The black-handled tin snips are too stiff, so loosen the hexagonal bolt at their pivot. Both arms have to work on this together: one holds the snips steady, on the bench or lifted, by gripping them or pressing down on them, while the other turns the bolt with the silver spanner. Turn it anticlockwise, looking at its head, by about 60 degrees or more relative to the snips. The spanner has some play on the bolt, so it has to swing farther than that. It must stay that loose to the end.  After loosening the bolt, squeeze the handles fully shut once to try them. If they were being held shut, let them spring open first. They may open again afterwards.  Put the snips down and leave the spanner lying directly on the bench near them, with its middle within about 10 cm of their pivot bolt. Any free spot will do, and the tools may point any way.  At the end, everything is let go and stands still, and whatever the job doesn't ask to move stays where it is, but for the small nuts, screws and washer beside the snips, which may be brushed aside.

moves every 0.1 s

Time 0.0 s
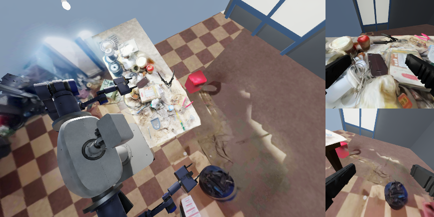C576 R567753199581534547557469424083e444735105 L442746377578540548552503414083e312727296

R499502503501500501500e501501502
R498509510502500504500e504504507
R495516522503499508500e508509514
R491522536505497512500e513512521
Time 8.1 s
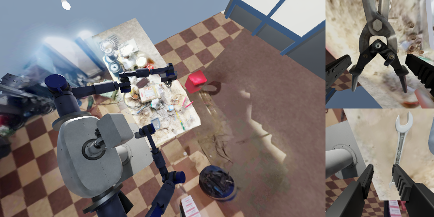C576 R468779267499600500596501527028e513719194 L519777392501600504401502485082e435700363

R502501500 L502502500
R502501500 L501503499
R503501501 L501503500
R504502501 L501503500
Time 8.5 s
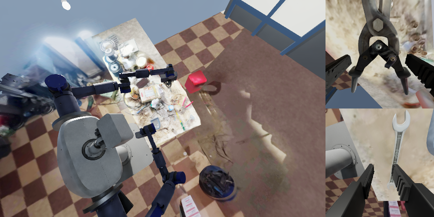C576 R469780267499600500596501527027e514719193 L519778392502600505401503485082e434701363

R503502500 L501502500
R502501500 L501503499
R503501500 L500503500
R504501500500501500500 L500503500
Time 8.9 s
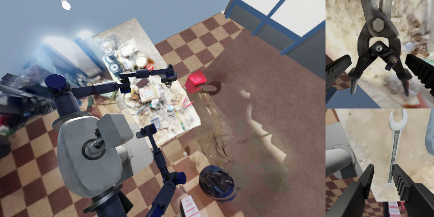C576 R470781267499600500596501527026e514719193 L519780392502600505401503485082e435701362

R502501500 L500503500
R502501500 L500503500
R503502500 L500504500
R504502500 L501504500
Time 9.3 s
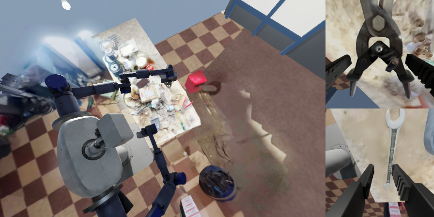C576 R471781267499600500596501526026e515719192 L519781393502600505401503485082e435701362

R503501500 L501502500
R502501501 L501502499
R503502501 L500503500
R504502500 L500504500
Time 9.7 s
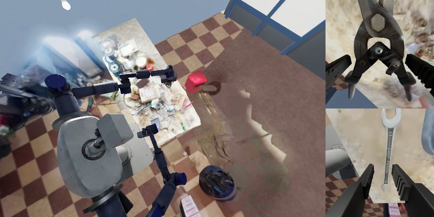C576 R473782267500600500596501526026e515719192 L519782392502600505401503485082e435701361

R502501500 L500503500
R502501500 L500502500
R503501500 L501503499
R504501500500501500500 L501504500
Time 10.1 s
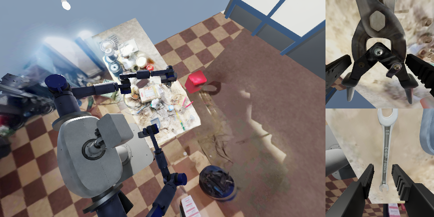C576 R474782267500600500597501526026e516719192 L519784393502600505401503485082e436701361

R503501500 L501502500
hold
hold
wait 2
R500501500 L500500500500500500460
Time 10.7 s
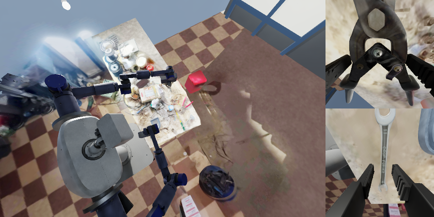C576 R474782267499600500597501526026e516719191 L519784393502600506401503485076e436701360

R501502500 L500500500500500500460
R501503500 L500500500500500500460
R500504500 L500500500500500500460
R500504500 L500500500500500500460
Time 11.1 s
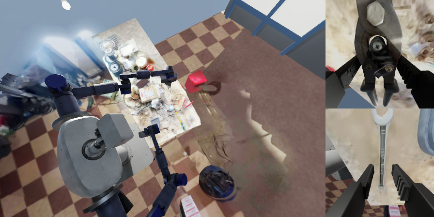C576 R475783268499600500597500525026e516719191 L519784393502600506401503485050e436701360

R500504500 L500500500500500500460
R500503500 L500500500500500500460
R500503500
R500503500
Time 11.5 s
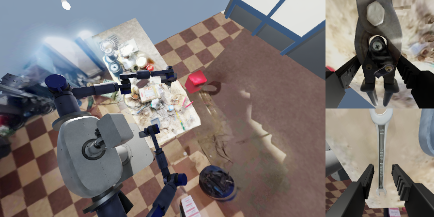C576 R475784268500600500597500525026e516719191 L519784393502600506401503485050e436701360

R500503500
R500503500
R500502500
R500502500
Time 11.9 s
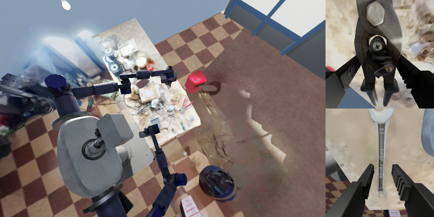C576 R475785268500600500597500525026e516719191 L519784393502600506401503485050e436701360

R500503500
R500503500
R500500500
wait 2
R500499499
R500498499
hold
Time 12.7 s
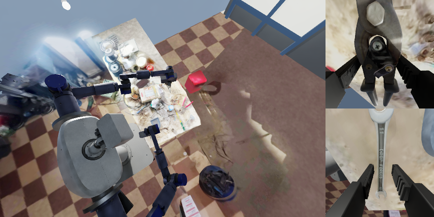C576 R475785268500600500597500525026e516719191 L519784393502600506401503485050e436701360

hold
hold
R499492499
R498483498
R499489499
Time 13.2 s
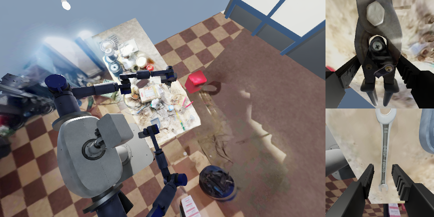C576 R474782267499600500597501526026e516719191 L519784393502600506401503485050e436701360

R500498500
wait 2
R500501500
R501503500
R501503500
